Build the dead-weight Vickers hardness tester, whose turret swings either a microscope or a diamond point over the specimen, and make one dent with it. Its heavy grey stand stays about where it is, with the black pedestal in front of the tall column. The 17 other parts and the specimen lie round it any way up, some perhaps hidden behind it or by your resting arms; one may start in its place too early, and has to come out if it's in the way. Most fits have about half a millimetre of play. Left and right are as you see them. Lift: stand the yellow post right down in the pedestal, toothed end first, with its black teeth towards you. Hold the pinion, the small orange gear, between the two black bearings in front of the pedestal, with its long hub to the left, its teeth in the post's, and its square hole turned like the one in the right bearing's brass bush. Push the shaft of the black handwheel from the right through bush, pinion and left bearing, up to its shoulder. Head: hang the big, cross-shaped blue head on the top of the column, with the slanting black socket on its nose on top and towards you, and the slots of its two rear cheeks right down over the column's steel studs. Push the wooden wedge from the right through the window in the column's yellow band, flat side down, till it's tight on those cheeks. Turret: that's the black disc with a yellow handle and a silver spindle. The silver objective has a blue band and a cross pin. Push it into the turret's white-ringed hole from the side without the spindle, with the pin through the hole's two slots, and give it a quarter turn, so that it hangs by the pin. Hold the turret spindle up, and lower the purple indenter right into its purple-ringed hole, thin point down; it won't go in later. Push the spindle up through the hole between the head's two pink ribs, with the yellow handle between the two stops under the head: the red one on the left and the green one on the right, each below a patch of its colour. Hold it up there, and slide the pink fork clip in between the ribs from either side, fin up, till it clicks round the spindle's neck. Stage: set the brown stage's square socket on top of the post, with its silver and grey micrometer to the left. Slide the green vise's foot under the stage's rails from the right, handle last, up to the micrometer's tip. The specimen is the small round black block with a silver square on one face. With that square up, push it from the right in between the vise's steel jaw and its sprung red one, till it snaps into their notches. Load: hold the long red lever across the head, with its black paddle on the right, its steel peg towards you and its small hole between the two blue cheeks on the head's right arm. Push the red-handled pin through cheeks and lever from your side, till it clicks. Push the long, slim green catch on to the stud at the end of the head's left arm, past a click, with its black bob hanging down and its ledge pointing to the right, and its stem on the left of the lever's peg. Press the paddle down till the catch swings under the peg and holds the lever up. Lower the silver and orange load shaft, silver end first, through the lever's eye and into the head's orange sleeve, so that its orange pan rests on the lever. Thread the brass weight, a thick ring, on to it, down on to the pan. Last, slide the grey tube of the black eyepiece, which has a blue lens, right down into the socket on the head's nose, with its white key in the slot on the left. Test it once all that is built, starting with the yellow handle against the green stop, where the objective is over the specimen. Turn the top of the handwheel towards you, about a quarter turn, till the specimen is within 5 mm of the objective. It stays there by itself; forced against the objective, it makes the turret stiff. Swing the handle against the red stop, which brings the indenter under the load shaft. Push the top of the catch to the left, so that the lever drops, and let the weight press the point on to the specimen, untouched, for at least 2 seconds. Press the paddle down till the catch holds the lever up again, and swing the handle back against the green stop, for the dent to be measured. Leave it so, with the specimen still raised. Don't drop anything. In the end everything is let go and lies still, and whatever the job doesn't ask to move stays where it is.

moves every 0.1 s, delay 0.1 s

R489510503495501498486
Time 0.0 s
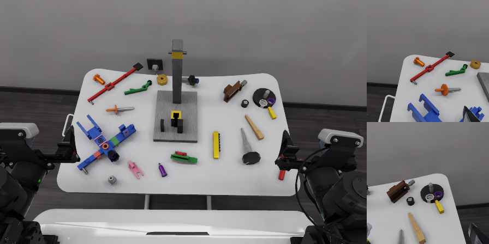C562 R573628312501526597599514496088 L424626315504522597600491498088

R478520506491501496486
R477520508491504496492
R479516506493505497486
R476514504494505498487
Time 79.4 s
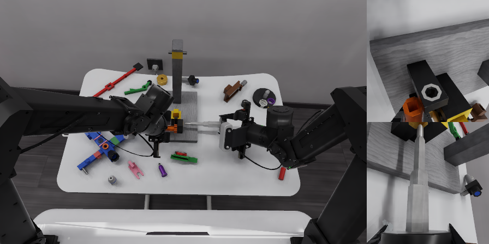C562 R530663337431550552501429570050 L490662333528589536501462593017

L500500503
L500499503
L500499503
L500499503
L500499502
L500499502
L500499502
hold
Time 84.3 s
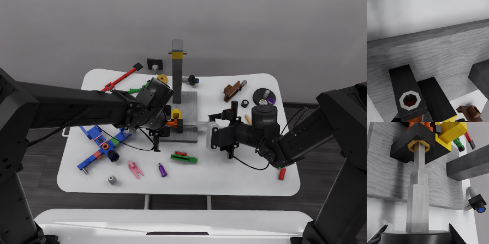C562 R521663337432552551500430572050 L490662337528589536502462592017

R493501500
R491500501
R491500501
R495501500
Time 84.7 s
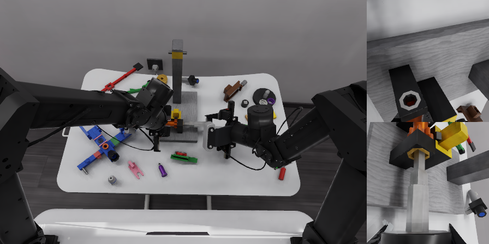C562 R519663337432552551500430571050 L490662337528589536502462592017

R497501500
hold
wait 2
R498501500
R497500500499500501490
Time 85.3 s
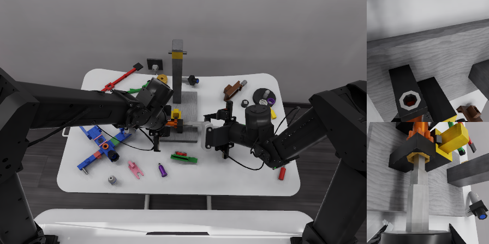C562 R518663337432552551500430572050 L490662337528589536502462592017

R492500500
R489499500500499501490
R488499500
R489499500
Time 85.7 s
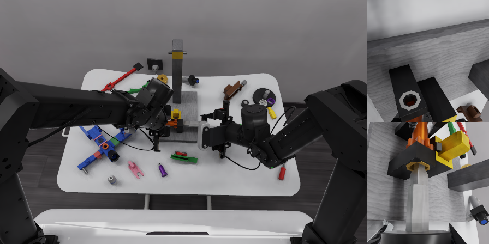C562 R515663337431552551501430572050 L490662337528589536502462592017

R490498499
R489498500
R487498500
R485496499501497502490
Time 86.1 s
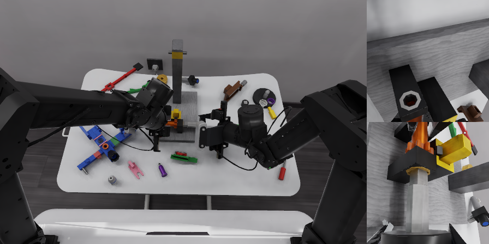C562 R514663337433553552502431572050 L490662337528589536502462592017

R484496499501496502490
R485495499501495502490
R485495499502495502490
R485495498502495502490
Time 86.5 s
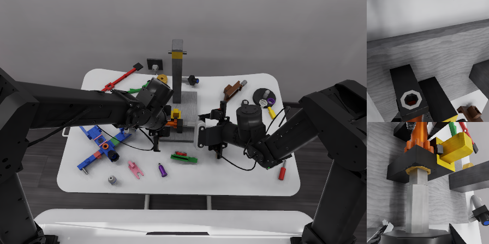C562 R514664338433553552502431573050 L490662337527589536502462592017

R485495498502495502490
R486495498501495502490
R486495498502495502490
R486495498501495502490
R485495498502495502490
R485495498501495502490
R485495498502495502490
R486495497501495502490
R486495498502495502490
R486495498502495502490
R488495498501496501490
R490495498501497501490
R492496498501498500490
R494496499
R496497499501499499490
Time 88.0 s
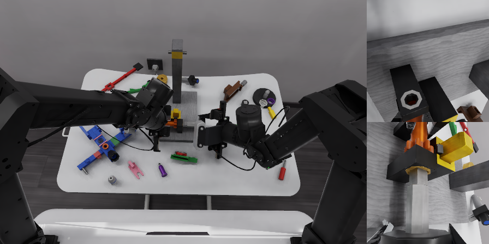C562 R514664338434554552502431573050 L490662337527589536502462592017

R498497499
R500498499501500498490
R501498500501501498490
R499498499
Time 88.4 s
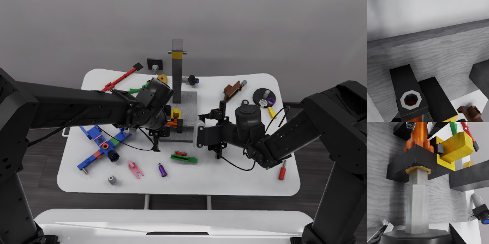C562 R514663338435555553502431573050 L490662337527589536502462592017

R497497499501499500490
R495496499501498501490
R493496499501497501490
R492497499
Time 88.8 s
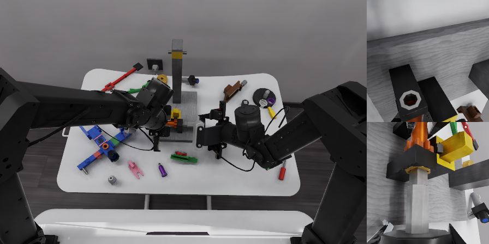C562 R514663337436555554502431572050 L490662337527589536502462592017

R490498500500499500490
R490498500
R491498500
R491497499501497501490
R491497499501497501490
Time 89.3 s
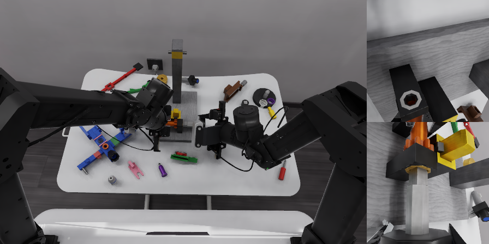C562 R514664338437556555502431573050 L490662337528589536502462592017

R491497499501497501490
R491497499501497501490
R491497499501497501490
R491497499501497501490
R491497499501497501490
R491497499501497501490
R491497499501497501490
R491497499501497501490
R491497499501497501490
R493497499
R496497499501499500490
R498497499
R500498499501500499490
R502498500500500498490
R503498500500501498490
R501500499
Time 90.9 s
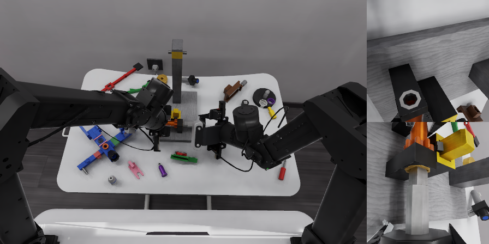C562 R514663338439557555502431573050 L490662337528589536502462592017

R499501499
R498499499
R498498498
R498498499
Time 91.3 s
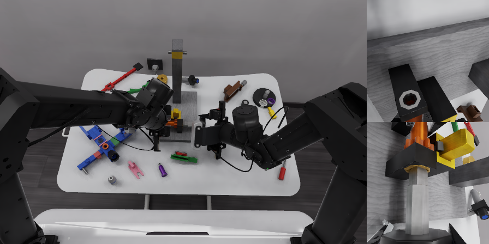C562 R514663338440557556502431572050 L490662337528589536502462592017

R498498500
R498499501
R498499502
R497500502
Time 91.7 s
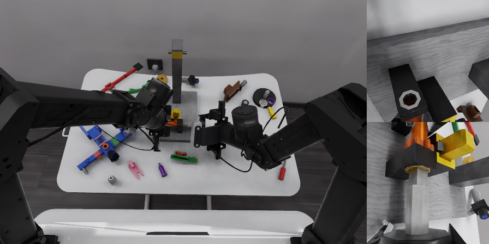C562 R514663337440557556502431573050 L490662337528589536502462592017

R497501501
R497501500
R496500499
R494499500
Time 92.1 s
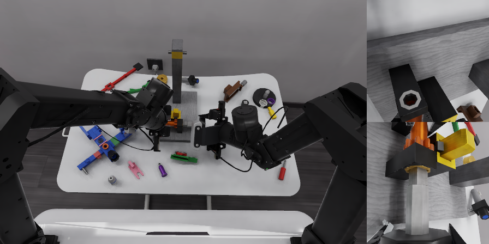C562 R514664338440557556502431573050 L490662337528589536502462592017

R491498500
R491497500501498500490
R491497500
R491497499501497501490
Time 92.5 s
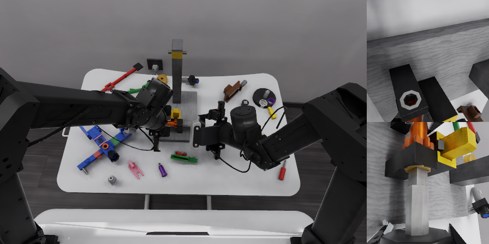C562 R514664338441558556502431573050 L490662337528589536502462592017

R491497499501497501490
R491497499501497501490
R491496499501497501490
R491497499501497501490
R491497499501497501490
R491496499501497502490
R491497499501497502490
R491497499501497501490
R491496499501497501490
R491497499501497501490
R491497499501497501490
R494497499
R496497499500498500490
R498497499500499499490
R500498499
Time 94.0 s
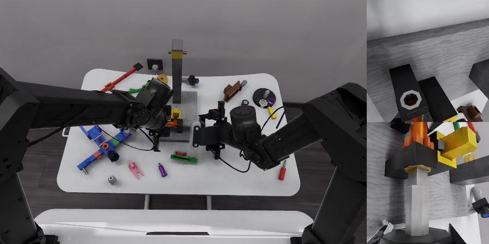C562 R514664338442558556502432573050 L490662337528589536502462592017

R502498500501500499490
R504499500500501498490
R502499499
R499500498
